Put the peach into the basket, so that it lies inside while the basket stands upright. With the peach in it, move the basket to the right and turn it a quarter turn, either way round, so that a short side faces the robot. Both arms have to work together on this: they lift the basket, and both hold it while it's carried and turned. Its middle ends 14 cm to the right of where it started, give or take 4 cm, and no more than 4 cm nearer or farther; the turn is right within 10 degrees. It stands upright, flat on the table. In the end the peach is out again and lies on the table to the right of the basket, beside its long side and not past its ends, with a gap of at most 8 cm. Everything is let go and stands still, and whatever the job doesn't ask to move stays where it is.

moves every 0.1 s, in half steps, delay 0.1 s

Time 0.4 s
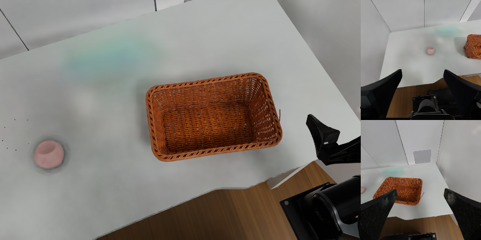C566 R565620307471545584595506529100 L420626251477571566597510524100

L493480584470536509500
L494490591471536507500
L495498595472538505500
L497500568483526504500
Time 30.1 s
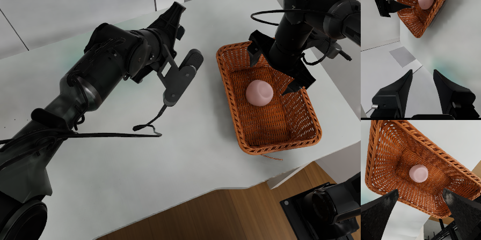C566 R551660346494600500566504425094 L493637354524573564447565445050

R491500505500512494500 L488484504500494494500
R491500505500512494500 L490484502500494494500
R491502505500512494500 L490486502500494494500
R495502502500510496500 L493490501498496495500
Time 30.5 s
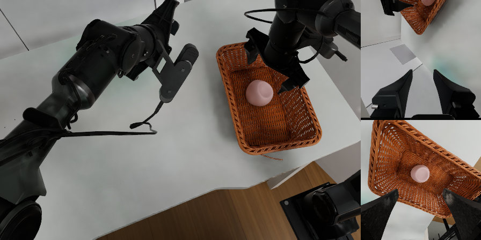C566 R550660347497600501561502421094 L491634355523572565450566444050

R497500501499506497500 L497494501
hold
hold
L504502500
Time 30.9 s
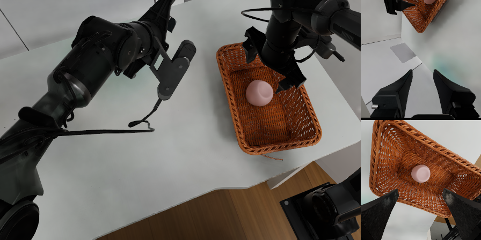C566 R549660348498600501559501419094 L490633355523572565451566443050

L504502500
hold
hold
hold
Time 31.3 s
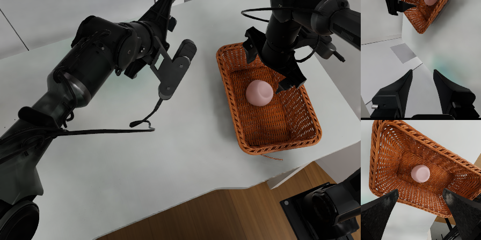C566 R549660348499600500558501419094 L490633355524572565452567443050

hold
hold
R508530506
R515558511
R515558511
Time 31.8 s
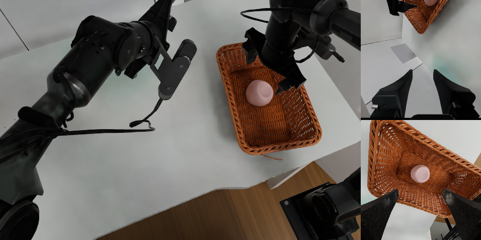C566 R550662347499600499558500419094 L490633355524572565452567443050

R514568512
R514574512
R513562510
R510568508
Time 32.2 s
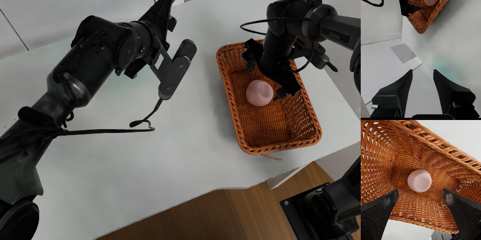C566 R551673349499600499558499418094 L490633355524572565452567443050

R506574507
R505564504
R505540504503498499460
R505516504504498500460
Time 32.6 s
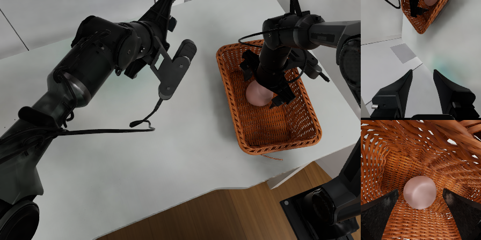C566 R552683349499600499558500418087 L491633355524572565452567443050

R506504502502500501460
R503504499502500501460
R503502499502500501460
R503502499502500501460
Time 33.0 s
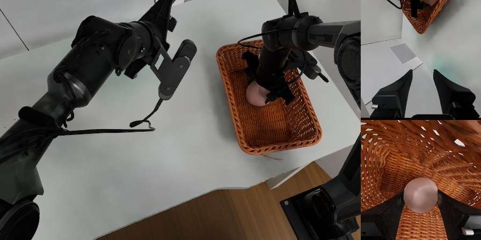C566 R552684350500600500558500419059 L491633355524572565452567443050

R503502497500500500460
R505462498
R506422496
R513390499
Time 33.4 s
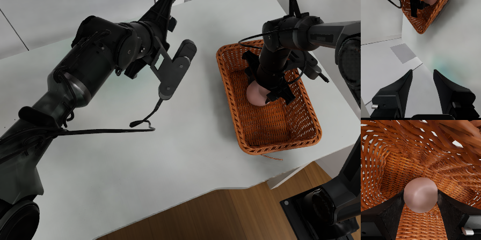C566 R553683349500600500558500419059 L491633355524572565452567443050

R520374504
R536374508
R547380507
R533418503
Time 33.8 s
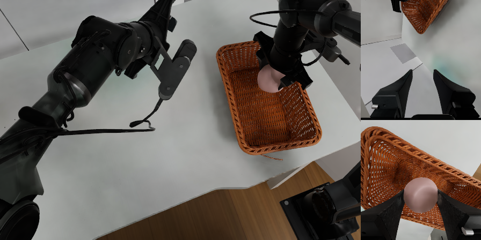C566 R557665350500600500558500418059 L491633355524572565452567443050

R515454500
R501480498
R497486501
R497486501
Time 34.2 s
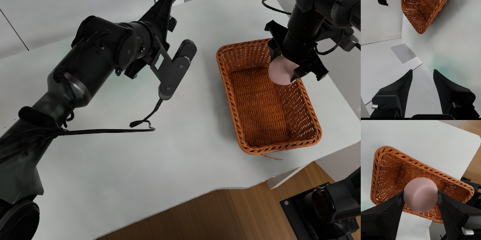C566 R560658350500600499558499419059 L491633355524572565452567443050

R497488503
R497492503
R497496501
hold
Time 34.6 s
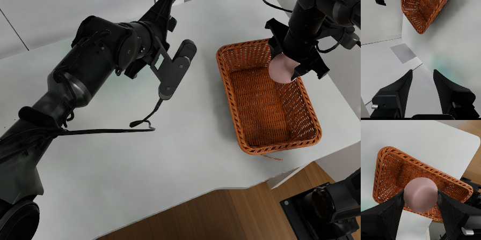C566 R560657351500600500559500419059 L491633355524572565452567443050

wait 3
R529500503500508500490
R559500509500516500490
R578500511500520500490
R583508513501520498490
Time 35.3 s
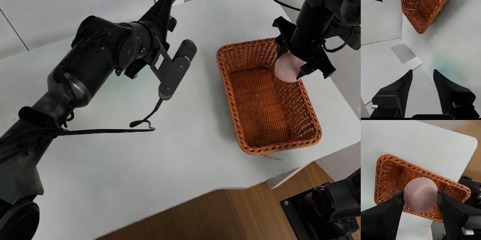C566 R565657352499600500554501416059 L491633355524572565452567443050

R583518513501520498490
R579524514501520498490
R574544514501520498490
R567560515501520498490
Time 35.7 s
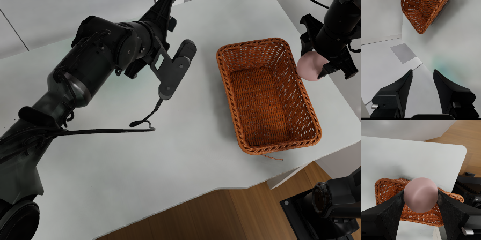C566 R578658353499600500543501410059 L491633355524572565452567443050

R561566515500518500490
R546582509498520499490
R533590505498520499490
R523590503498520499490
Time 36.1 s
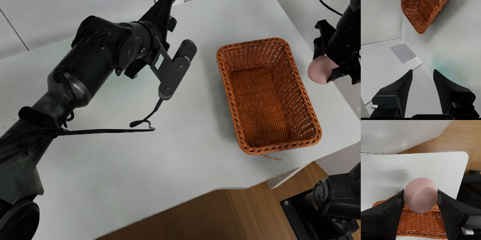C566 R587667355499600501533501405059 L491633355524572565452567443050

R515566500498516499490
R511556500498510499490
R504552500
R503552499
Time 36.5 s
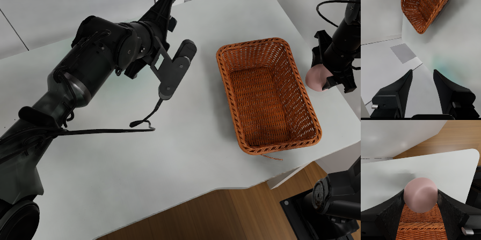C566 R589676355499600501526501403059 L491633355524572565452567443050

R503548497
R502542494
R502538494
R502536494
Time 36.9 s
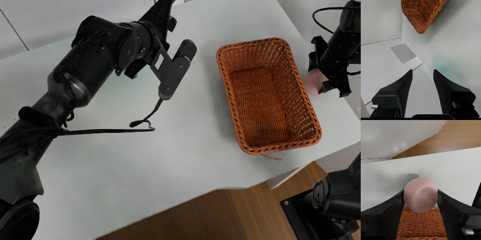C566 R589682356499600501525501403059 L491633355524572565452567443050

R502534494
R502532494
R503530493
R503524493499500497526
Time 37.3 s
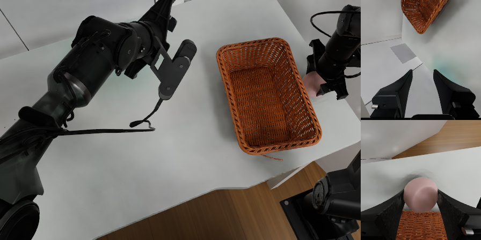C566 R589685356499600501525501403059 L491633355524572565452567443050

R503520493499500497526
R503516493498502499522
R503516493
R503516493
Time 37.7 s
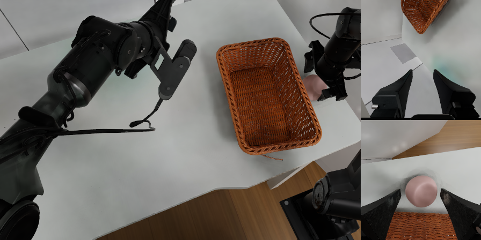C566 R590686356499600502525502403084 L491633355524572565452567443050

R501514492
R500512494
R500508496
R501504498
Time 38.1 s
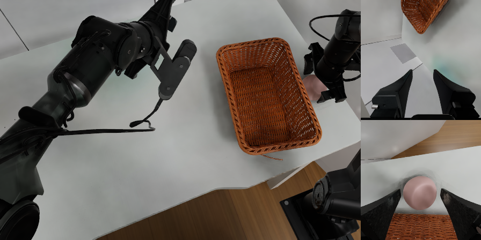C566 R590687355499600501524501403084 L491633355524572565452567443050

hold
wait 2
R499454497
R500410496
R498374484
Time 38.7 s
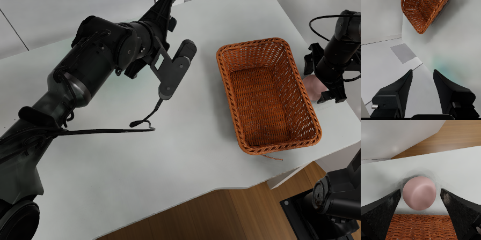C566 R590685355499600500524500403084 L491633355524572565452567443050

R495356476
R490364452
R484372435
R487414449
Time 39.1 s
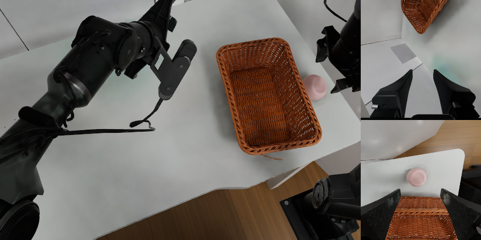C566 R589665351500600501523501403084 L491633355524572565452567443050

R490456468
R492486484
R492494492
R493492495
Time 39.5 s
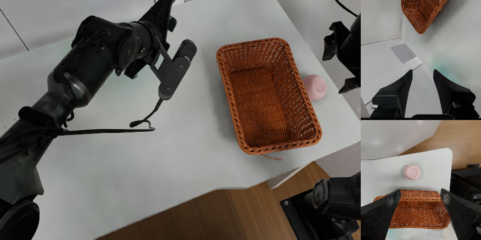C566 R589658346500600501523501403084 L491633355524572565452567443050

R493492495
R495492496
R494494498
R496498500
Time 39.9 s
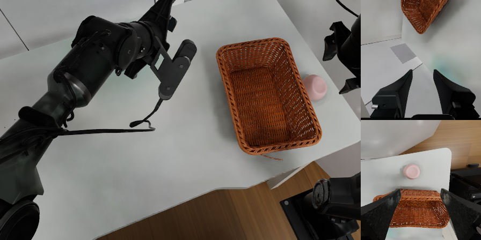C566 R588657346500600501524501403084 L491633355524572565452567443050

hold
hold
hold
hold
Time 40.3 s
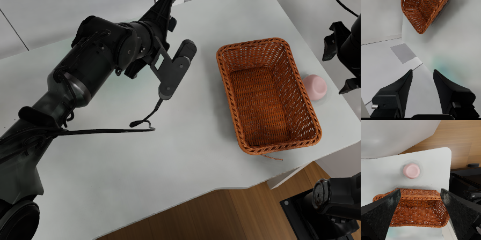C566 R588657345499600501524501403084 L491633355524572565452567443050

hold
hold
hold
hold
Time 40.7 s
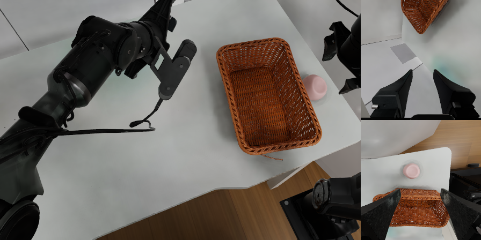C566 R588657345499600501524501403084 L491633355524572565452567443050

hold
hold
hold
hold
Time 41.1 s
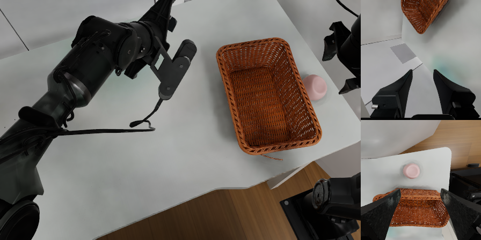C566 R588657345499600501524501403084 L491633355524572565452567443050

hold
hold
hold
hold
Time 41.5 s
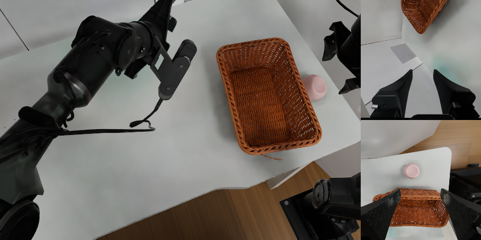C566 R588657345499600501524501403084 L491633355524572565452567443050

done
